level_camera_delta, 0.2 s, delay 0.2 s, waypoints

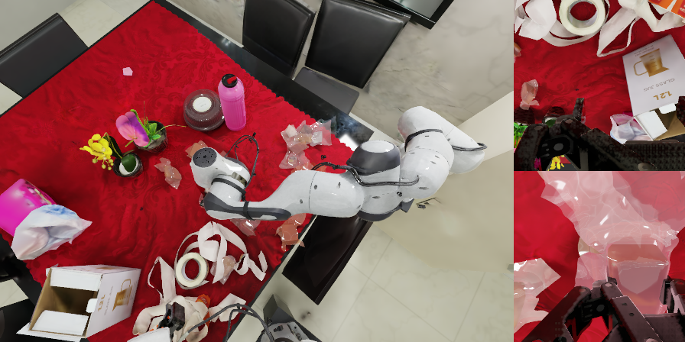R -188 962 212, -12 98 -13, -27 -16 -95, 39. L -231 635 -157, -37 89 26, -58 0 -82, 87. Camera 1022, 0 95 32, 100 0 0

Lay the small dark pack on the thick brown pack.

R499502500501500500524 L502504506
